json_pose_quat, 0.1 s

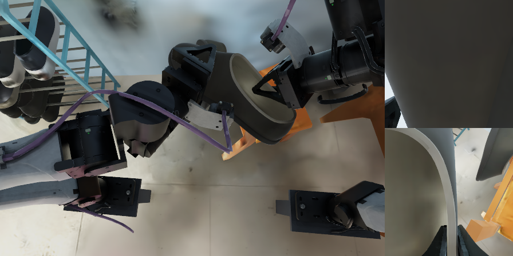R 210 -81 686, 12 66 -74, 74 -56 -38, 8. L 229 27 714, 84 -47 -27, -19 21 -96, 89. Camera 3 3 1079, 29 10 -95, 8 -99 -8
{"right": {"position": [0.210, -0.081, 0.686], "rotation": [0.303, -0.860, -0.360, -0.199], "gripper": 0.008}, "left": {"position": [0.229, 0.027, 0.714], "rotation": [0.327, -0.371, 0.706, -0.507], "gripper": 0.089}}

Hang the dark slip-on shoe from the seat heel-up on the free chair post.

{"right": {"position": [0.204, -0.077, 0.690], "rotation": [0.320, -0.855, -0.361, -0.192], "gripper": 0.000}, "left": {"position": [0.234, 0.021, 0.720], "rotation": [0.322, -0.372, 0.698, -0.520], "gripper": 0.049}}
